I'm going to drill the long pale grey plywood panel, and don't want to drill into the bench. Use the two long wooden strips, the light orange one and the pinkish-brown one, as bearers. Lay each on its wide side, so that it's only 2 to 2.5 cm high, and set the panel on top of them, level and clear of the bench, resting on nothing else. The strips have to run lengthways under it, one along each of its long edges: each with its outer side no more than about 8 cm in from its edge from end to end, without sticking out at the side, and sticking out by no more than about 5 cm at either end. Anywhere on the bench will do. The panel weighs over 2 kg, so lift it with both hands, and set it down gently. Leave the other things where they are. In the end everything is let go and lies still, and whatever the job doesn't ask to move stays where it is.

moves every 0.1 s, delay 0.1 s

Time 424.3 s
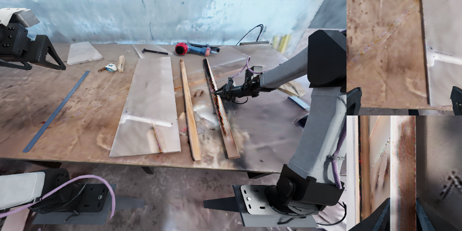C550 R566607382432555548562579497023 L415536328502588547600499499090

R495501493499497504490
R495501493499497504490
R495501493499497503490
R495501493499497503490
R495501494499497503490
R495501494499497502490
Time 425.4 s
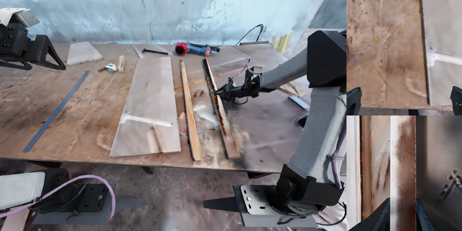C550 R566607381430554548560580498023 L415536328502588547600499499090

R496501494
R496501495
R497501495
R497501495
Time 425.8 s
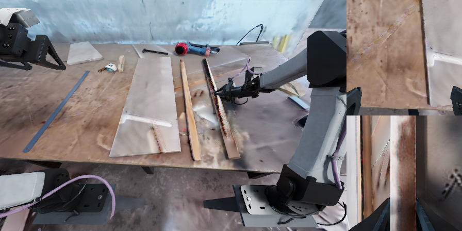C550 R565607381430553547560580498023 L415536328502588547600499499090

R497501495
R497501496
R497501496
R497501496
R497501496
R497501496
R497501496
R497501496
R498501496
R498501497
R499501498
R499501498
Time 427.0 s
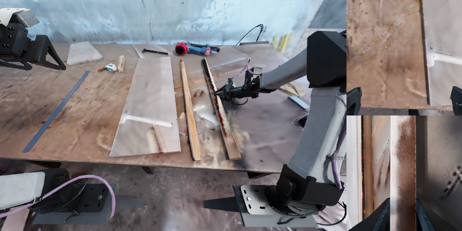C550 R565607381429553547559581499023 L415536328502588547600499499090

R499501498
R498494501502498500490
R497488504504497501490
R495483505506495502490
R494479507507494502490
R493481508507493502490
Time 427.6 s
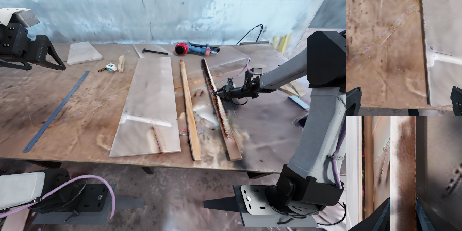C550 R564607380428552545559581500023 L415536328502588547600499499090

R493482509506493501490
R495488508504495500490
R497495505502497500490
R498498504501498499490
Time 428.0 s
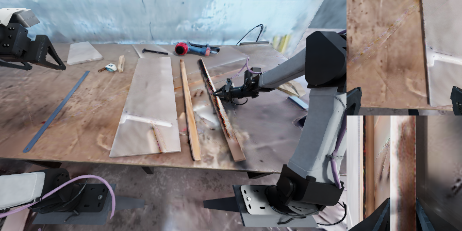C550 R563607379426552542559581502023 L415536328502588547600499499090

R499501503499499499490
R500500503499500499505
R500500503
R501500502499500499514
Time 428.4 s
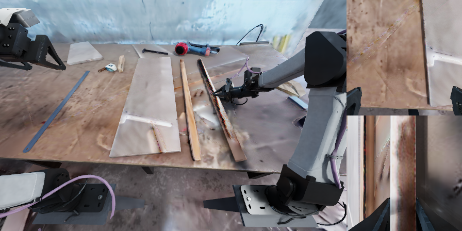C550 R563607379425552542558581503023 L415536328502588547600499499090

R502499502499500499511
R504497501500500499507
R508496500
R515490496
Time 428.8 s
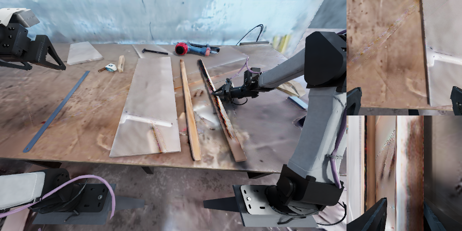C550 R563607379425552541558582504034 L415536328502588547600499499090

R521485492
R524475486 L501504499500500498495
R526465482500502497500 L502508498500500497495
R513456476499499496505 L506519495499500492493
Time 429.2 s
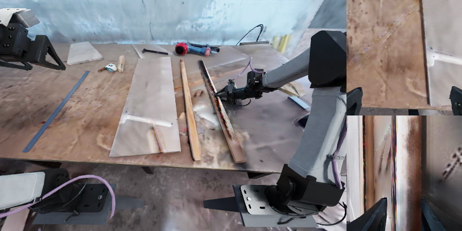C550 R567606375424552539557582501034 L415537328502588547600498499087

R499448473500496495505 L509525493500500488500
R477456467499493493506 L513534490500500483493
R460471458495491491500 L517539490501500479495
R447486452491490489505 L521544490502501475493
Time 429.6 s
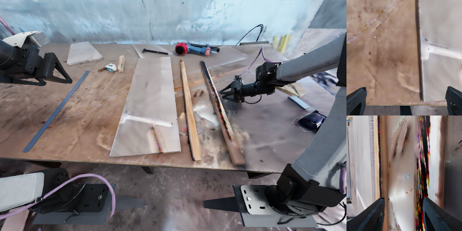C550 R563594364424556533560580502041 L417550323514590541599484501077

R445493452491491488500 L523546491503501474500
R449493455491493488506 L524545493504501473493
R451492458492494487500 L524544494505502473495
R452491461493495487500 L523542496505502473493
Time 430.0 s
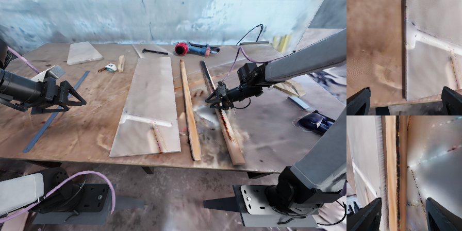C550 R542594346425565513566575503047 L423569317536586537591459506069

R451492461493496487500 L523541496506502473500
R453494461492496488500 L523538498506502473493
R454495463492497488500 L522537498505502472495
R462498467493498488500 L520532501506502475493
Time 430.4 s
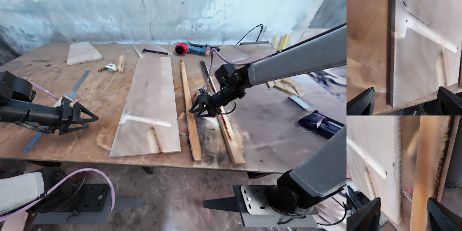C550 R522595331431573496572569505047 L429585313557574536577437510060

R469500472494498489500 L519528502506502477500
R477502480497500491500 L517521503507502482493
R481504486499502493500 L514516503507501486500
R486504493501504494500 L510509504507500491493
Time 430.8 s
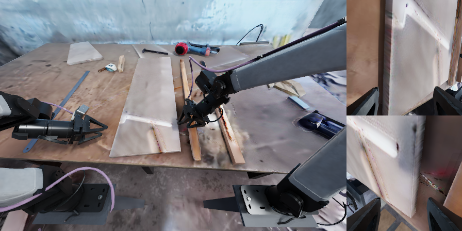C550 R513597320437577485577564505047 L433595312569564535565425510053

R490505497502504496500 L508505504507500494500
R497503504503505497500 L505500503506500495500
R500501508503505497500 L505498501503500495500
R501499511504504498500 L505497500502500495500
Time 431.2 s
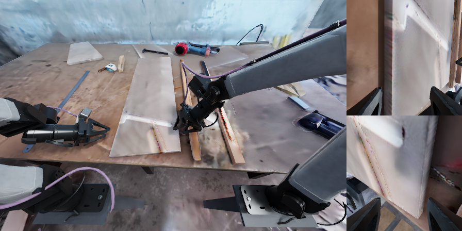C550 R509598315439578484578562503047 L434598313570560539563422506048

R501498510504504498500 L505496499501500496500
R501498510504503498500 L506496498501500496500
R501498509504503498500 L506496497500500495500
R501498509504503498500 L506496497500500495500
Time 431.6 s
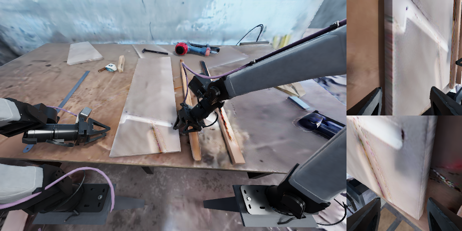C550 R509598316439578484578562503047 L434598313570559539563422505048

R501498509504503498500 L506496497500500495500
R501498509504503498500 L506496497500500495500
R501498509503503498500 L506496497500500495500
R501498509503503498500 L506496497500500495500
R501498508503502498500 L506496497500500495500
R501498507503502498500 L506497496500500496500
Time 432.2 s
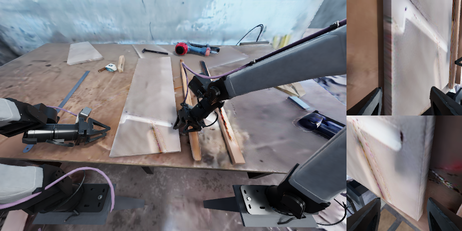C550 R509599316439578485579561503047 L434598313571559540562422505048

R501497507503502499500 L504498496499500497500
R500497507503502499500 L503499497
R500497507503502499500 L501499499
R500497507503502499500
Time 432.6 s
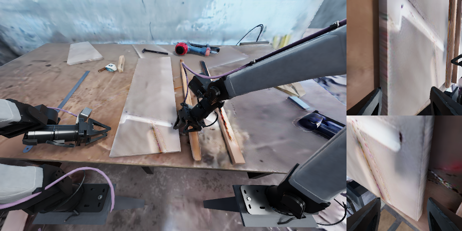C550 R510599316440579486579561502047 L435598313572557539560420505048

R500497507503502499500
R500497507503502499500
R500497506503502499500
R500497506
R499496504
R499496504
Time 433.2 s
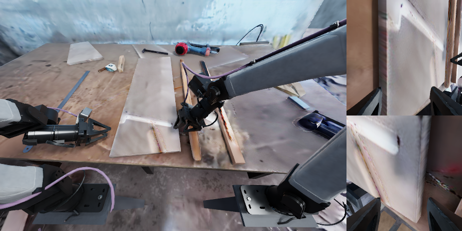C550 R510599317441579487580560502047 L435598313573557539560420505048

R499496503
R499496503
R498499503 L501503501
R496501503501499500500 L502506501500501500500
R494509503500499500500 L506514502499502500500
R491516502498498500500 L509522502
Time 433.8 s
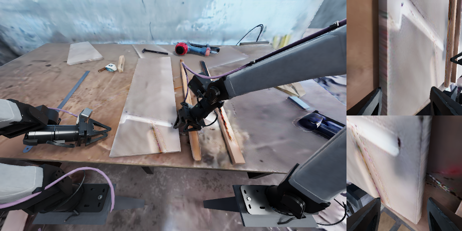C550 R510600317441580487580560502047 L435599313573556538559420506048

R489517503 L511523502499502501500
R487512504 L511520503
R484502506502499504500 L509512505501500501500
R482496508503499505500 L508508504
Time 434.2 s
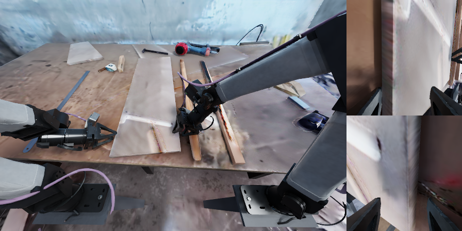C550 R508607316443580484581558502047 L440605311575557535559419506048

R477489508504498508500 L510502502500500497500
R473485508504497511500 L514498499499500495500
R464475507505494516500 L520492494498501490500
R452465507507491522500 L528487489497503485500
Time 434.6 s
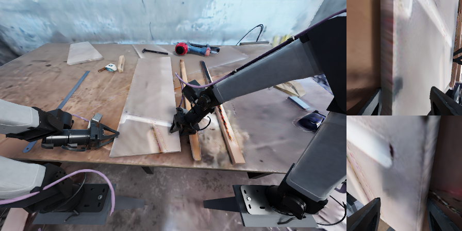C550 R506607317441579485580560502048 L441606312574557535558419508048

R441454506509488528500 L535482486497505481500
R430443506511485534500 L541477483496507476500
R426439505512484537500 L543475481497507474500
R423435504513482539500 L545473480496508473500
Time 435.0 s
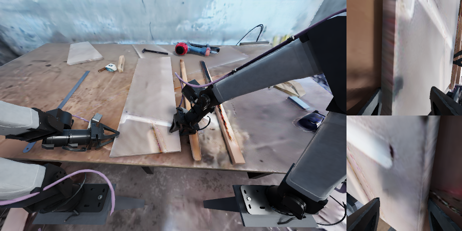C550 R506606317442580485581559501049 L441606312574557536558419509048

R500500500500500500500 L500500500500500500500
hold
R498498499 L501499499
R497498499 L502499499
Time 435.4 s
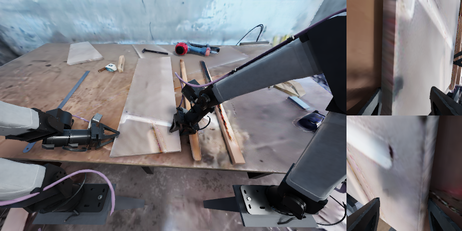C550 R506606317442580485581559501049 L441606312574557536558419509048

R497498499 L502499499
R497498499 L502499499
R495497499 L504498498
R494496500501498503500 L505498498499500497500
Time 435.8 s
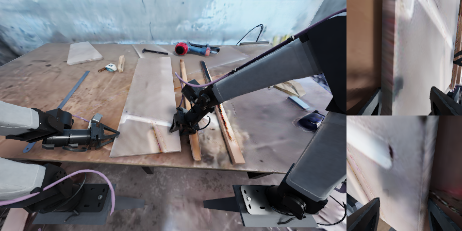C550 R506606317442580485581559501049 L441606312574557536558419509048

R489492500501498505500 L507496496498501496500
R484489501502497508500 L510495495498501494500
R481487501503496509500 L512494494498501493500
R478484501503496511500 L514493493497501491500
R477484501503496511500 L514493493497501491500
R477484501503496511500 L514492493497501491500
R477484501503495511500 L514492493497501491500
R477484501503495511500 L514492493497501491500
R477484501503495511500 L514493493497501491500
R477484501503495511500 L514492493497501491500
R477484501503495511500 L514492493498501491500
R477484501503495511500 L514492493497501491500
R477484501503495511500 L514492493498501491500
R477484501503495511500 L514493492497501491500
R471478502504494514500 L518490490497502489500
R465473502505492518500 L521488488496502486500
R459468502506491521500 L524485486495503484500
R454463502507490524500 L527483484495503481500
R454463502507490524500 L527483484495503481500
R454463502507490524500 L527483484495503482500
R454463502507490524500 L527483484495503482500
R454463502507490524500 L527483484495503482500
R454463502507490524500 L527483484495503482500
R454463502507490524500 L527483484495503482500
R454463502507490524500 L527483484495503482500
R454463502507490524500 L527483484495503482500
R443449502510487531500 L533476483495503476500
R432435502512484537500 L538469481495504471500
R428421500512482541500 L542458481494504467500
R423408498511480545500 L545448480493504463500
R425399496509480545500 L545438480491504462500
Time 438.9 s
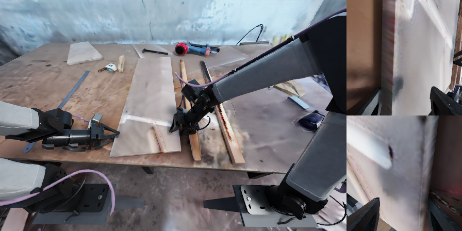C550 R506606317442580485581559500049 L441606312573558536559420509049

R427390493506479544500 L544428480489504461500
R432383490504479544500 L547422480486505460500
R438379487503479544500 L549419479485505461500
R448384484504479545500 L557422478486507461500
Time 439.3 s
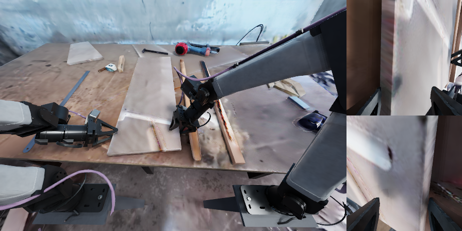C550 R506600317444581482582557497050 L442598312574559533558420512049

R456391482504479546500 L562425477488509462500
R468400480505480546500 L570428476490512463500
R477408477506480547500 L575429477492515464500
R486414474505482547500 L581425479495519465500
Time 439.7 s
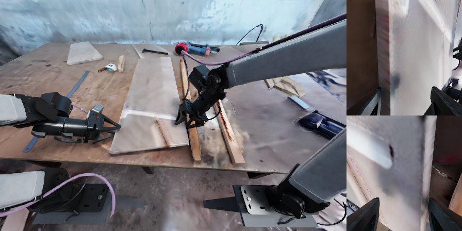C550 R515591318443581485582557499050 L451590310576560526558420513049

R492420472503483546500 L583423481499521466500
R493423469500484545500 L584419484503522467500
R495424468499485545500 L584414489508523468500
R496425468498488545500 L584409495512522467500
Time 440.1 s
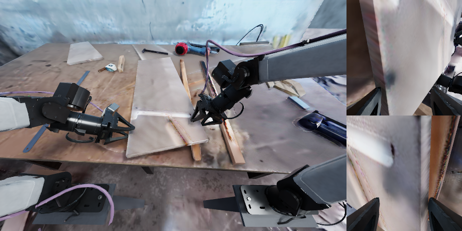C550 R531587318441580491581559503050 L468585304580559511557419516049

R497425467496490545500 L585403501516522467500
R501422470496493546500 L589394507521522465500
R510416472498496548500 L597383511525523460500
R519410475498500552500 L605372514529524454500
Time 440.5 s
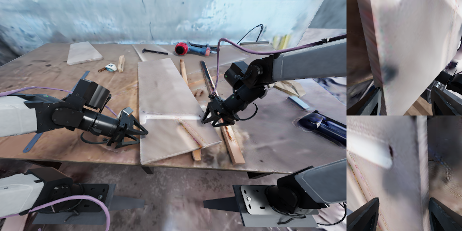C550 R539589317447584490585553503051 L478587300575566502563428527050

R528403476499502556500 L614361516533526448500
R541399479500505558500 L629354517535528445500
R555397482501508559500 L645348517536530443500
R555397482501508559500 L645348517536530443500
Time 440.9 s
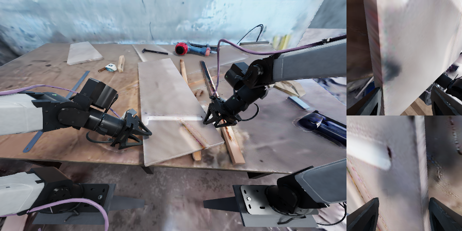C550 R540589316448585490585552503051 L479588300574567502563430532050

R555397482501508559500 L645348517537530443500
R555397482501508559500 L645348517537530443500
R555397482501508559500 L645348517537531443500
R555397482501508559500 L645348517537531443500
R555397482501508560500 L645348517537531443500
R555397482501508560500 L645348517537531443500
R555397482501508560500 L645348517537531443500
R555397482501508560500 L645348517537531443500
R555397482501508560500 L645348517537531443500
R555397482501508560500 L645348517537531443500
R555397482501508560500 L645348517537531443500
R555397482501508560500 L645348517537531443500
R500500500500500500500 L500500500500500500500
hold
